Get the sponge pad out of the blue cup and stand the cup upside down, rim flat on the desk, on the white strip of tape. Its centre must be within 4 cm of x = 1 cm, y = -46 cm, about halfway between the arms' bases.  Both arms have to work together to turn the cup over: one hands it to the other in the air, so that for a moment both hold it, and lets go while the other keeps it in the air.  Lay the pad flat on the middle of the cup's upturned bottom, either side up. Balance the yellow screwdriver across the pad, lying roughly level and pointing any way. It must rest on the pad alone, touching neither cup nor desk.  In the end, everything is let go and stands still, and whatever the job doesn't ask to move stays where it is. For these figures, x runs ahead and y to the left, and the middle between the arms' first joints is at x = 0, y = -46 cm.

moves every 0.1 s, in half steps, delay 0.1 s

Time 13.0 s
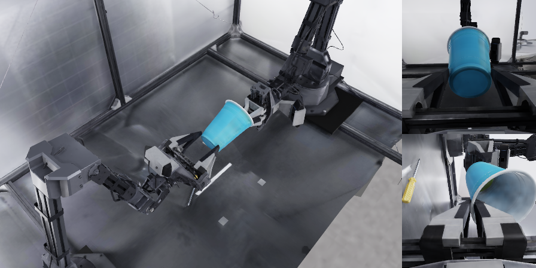C549 R522686420431506428496400496003 L504678402570479569570499429057

R497494497 L500502500500500500491
R497494497 L499504499499500501491
R499496499 L499504499499500501492
R499496499 L500504500
R499496499
R499496499 L499504499
R499496499
R499496499
R499494499
R499496499
R499496499
R499496499
R499496499
R499496499499500501520
R500496497499500501520
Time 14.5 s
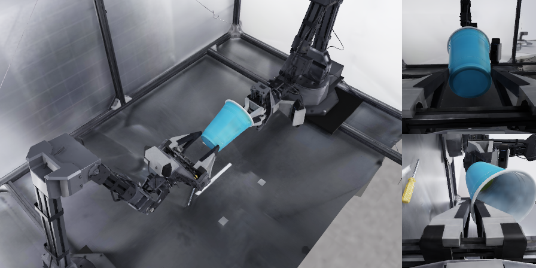C549 R522686419431505428497400496005 L504678402569479569570499429057

R499500499500500500514
R501506501
R503508503
R504506501
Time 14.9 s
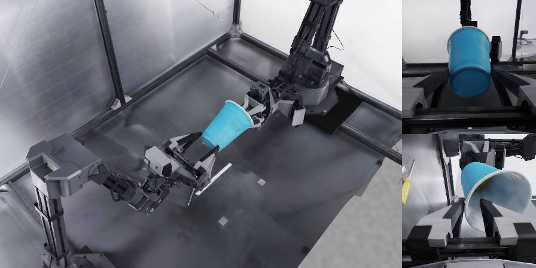C549 R521685419431504428498400497021 L504679402570480569570499429057

R501504501
R515504517
R529502530
R543504551498502490500 L507510484499504501490
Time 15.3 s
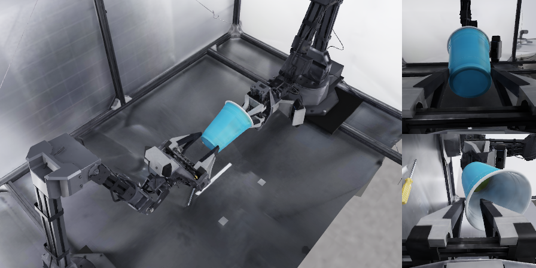C549 R522685420431504428497400497021 L504679402570480569570499429057

R550504563499504480500 L515524470496506504490
R528512549500506467500 L529548442492514509490
R505520530501510458500 L543566419489520514490
R491526513501510455500 L547574409489522517490
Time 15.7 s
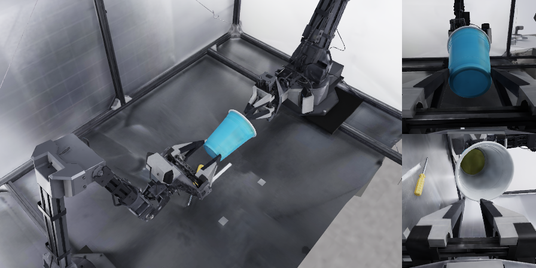C549 R528685428431513429483401498021 L506684396573484566567498426056

R483520503500512459500 L547576407489522517490
R477512498499512463518 L547574407489524517490
R474510495499512463518 L545576408489524520490
R473508497499514463510 L545548435483518530490
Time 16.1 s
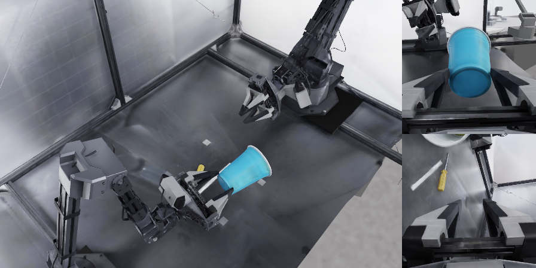C549 R526690429432531434458409500034 L515696380583496556556499417056

R474508495499514466500 L544524459476514543490
R476506494499514466500 L539496487473508546490
R474506495499516466500 L538474506476504543490
R474510495500516467500 L536466514479502540490
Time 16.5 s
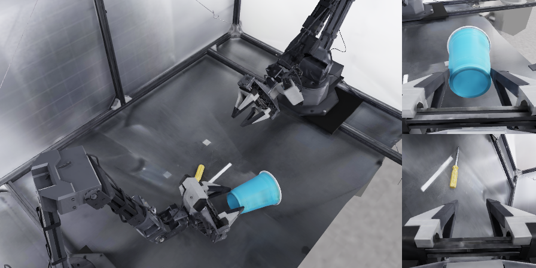C549 R523692428435546439439421505039 L521701374584526548550499413056

R474512492500516467500 L537466516480502536490
R474512492502518466500 L539464517481502535490
R473514491502518466500 L540464516481502532490
R474514490502518466500 L542462517483502530490
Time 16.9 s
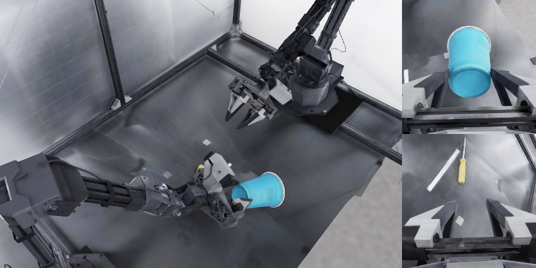C549 R519695428440559446425435512039 L526698377574552543550500413056

R473514488502520466500 L543460518484502529490
R471512487502520466500 L546458518483502530490
R471514487506518467500 L544462517481502532490
R470514483507518469500 L542458517479502537490
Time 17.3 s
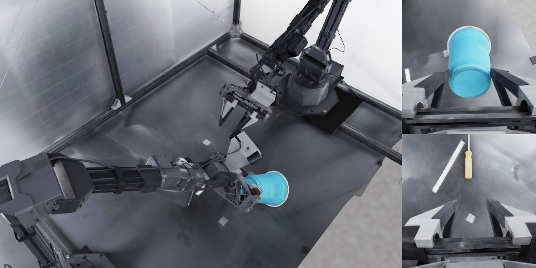C549 R515698426449572454414453521039 L532693380561571535550499414056

R470516480509518467500 L540454516477502542490
R468516473510516469500 L529458510475502545490
R465518467512514470500 L517466505472500548490
R463522457515508470500 L503482497472500550490
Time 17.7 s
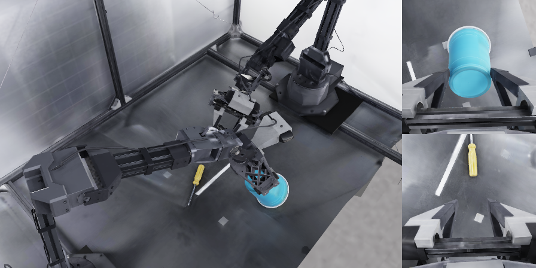C549 R510702423460584464409470529039 L536689382539589522550500413056

R462524450516502468500 L494490492473500549490
R463526443515496470500 L485500486473500549504
R464526439516492471500 L481504482473502549490
R467526436515492473500 L484500485479500537493
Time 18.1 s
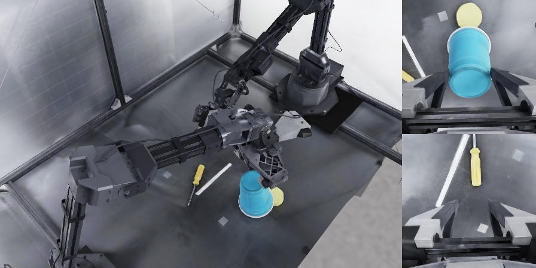C549 R504708415478594474405486529039 L533691381507600504550500413056

R467524433515492473500 L490498488484502529493
R475516441512490478500 L498490493492502514493
R483510451509490484500 L504486496
R490498466504492493500 L506482500
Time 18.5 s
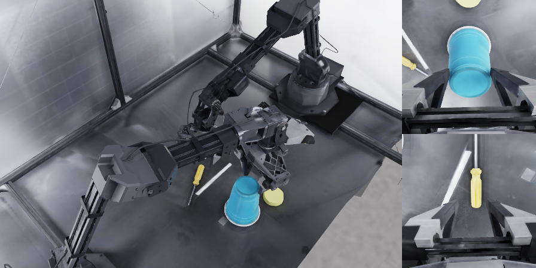C549 R498714406494598483403499526039 L530694379490599494550500413056

R497488480 L507482501
R500484486 L507484501
R500482486496496502500 L508484500
R501484487496496502500 L507486498
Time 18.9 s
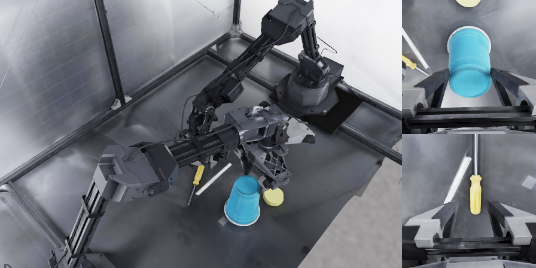C549 R497715405498599485403501525039 L531693379490599494550500413056

R501482487497496503500 L504490498
R501484490 L501494501
R501488493 L501494501
R500490497 L501494501
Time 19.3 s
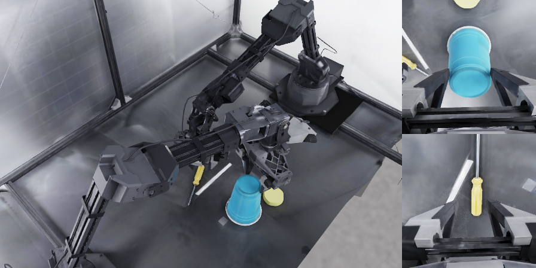C549 R498715403498599484403501524039 L531692379490599495549500413056

R497490500
R497492500
R497490500
R497492500
R497494500
R500496500
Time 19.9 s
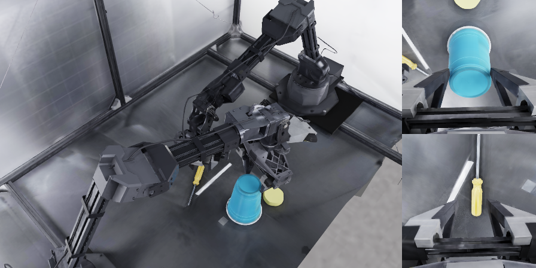C549 R498714403497599484403501523039 L531692379490599495549500413056

hold
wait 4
R496510502500502500500
R493524504500506500500
R492540506499508499500
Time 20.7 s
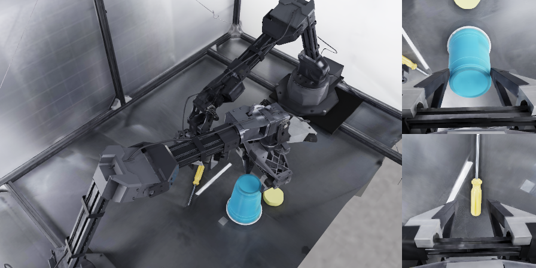C549 R497714403496599483403500523039 L532692379490599495549500413056

R490558510500510497500
R499566513503508494500
R503568517504506493500
R508562515505504494496
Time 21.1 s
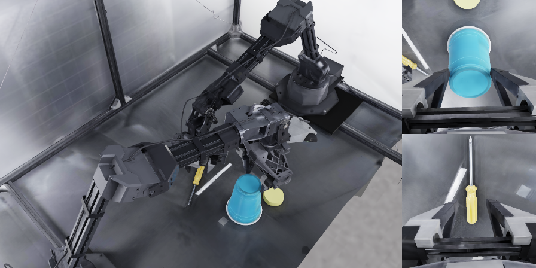C549 R495717402493598481403498526039 L532692379490599495549500413056

R508562515505504494500
R510556515507504493500
R509552517507504493500
R509546517505502491500
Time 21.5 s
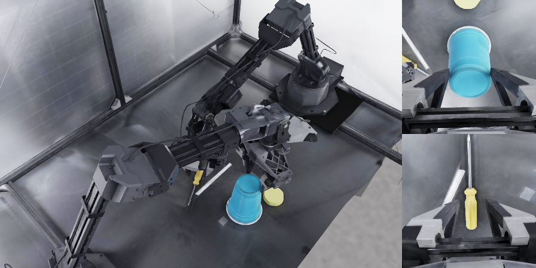C549 R494721402493598481404498527036 L532692379491599495549500413056

R510540515505502491500
R510538515507502493500
R510536515505502494500
R510534515505502494500
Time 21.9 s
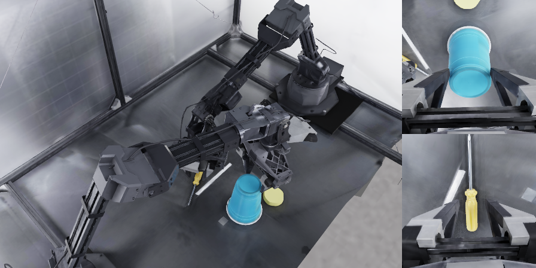C549 R495722402493598481404498527036 L532692379491599495549500413056

R509534517504502493500
R509526511504502493500
R503516508
R502508504
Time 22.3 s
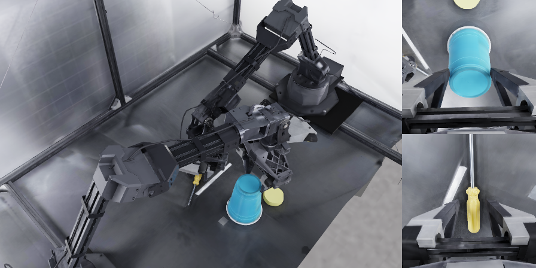C549 R496725403495598483404500528036 L532692379491599495549500413056

R501504501
hold
hold
hold
R500500500500500500473
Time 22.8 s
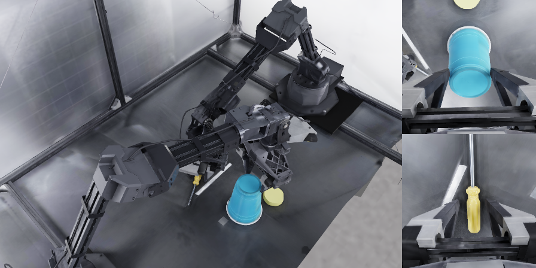C549 R496726404496598483404501528036 L532692379491599495549500413056

R499500501500500500473
R500498500500500500485
R500498500500500500492
R500500500500500500492
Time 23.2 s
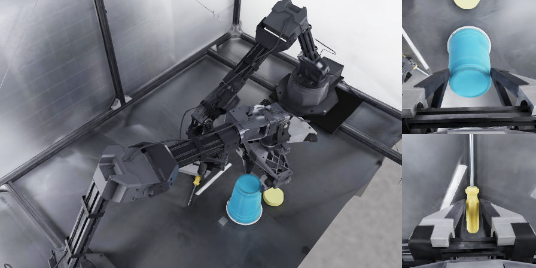C549 R496726404496598483404501528018 L532692379491599495549500413056

R500500500500500500492
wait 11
R499486507
R499472513
R495446526
R488420536499502504490
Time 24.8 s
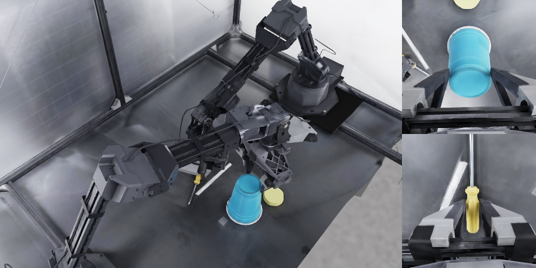C549 R496726405498599484404502528018 L532692379491599495549500413056

R483404550497508506490
R481404561497514506490
R478410576499520504490 L489504512500496500490
R479416584499526504490 L481502523500492500490
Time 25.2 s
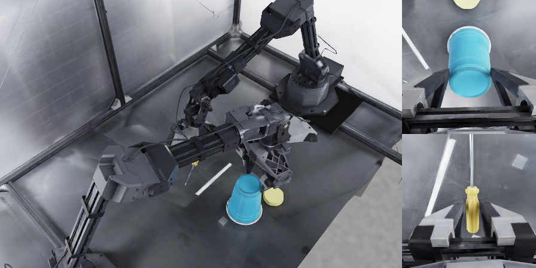C549 R494713414497599485406502533018 L532692379491599495549500413055

R479418590497528503490 L465506544500486500504
R480420588499530504490 L451508561499480501500
R480418588499532504490 L443510570499478501490
R480422588499532504490 L443512570499478501490
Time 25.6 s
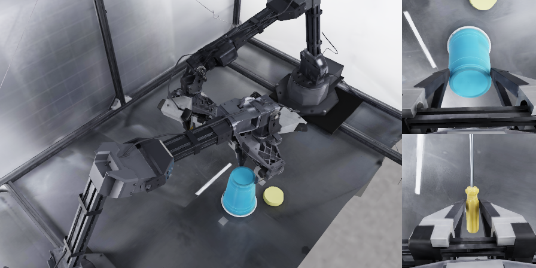C549 R491702430494599486413502550018 L527692386492600495556500417055

R482424590499530504490 L444512565499480501504
R482422590499532504490 L447510563499480501500
R484434576499526504490 L447512563497480503490
R483442556497520506490 L445516564497480503490
